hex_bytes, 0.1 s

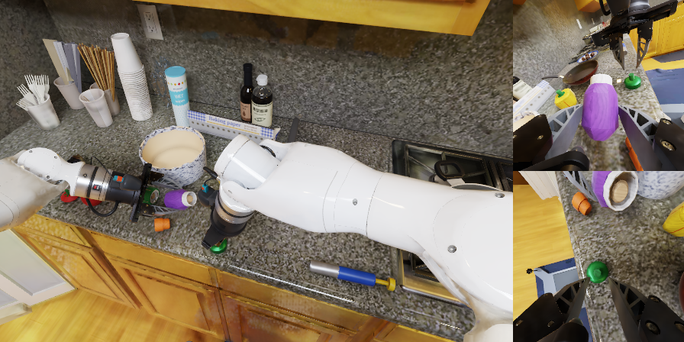R -86 608 376, -27 94 19, 57 0 82, 29. L -205 595 468, 89 46 7, -12 36 -92, 50. Camera 668, 0 72 69, 100 0 0

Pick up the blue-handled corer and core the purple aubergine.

7DC83D7AB7E57FA7F8977800800800800800800E52
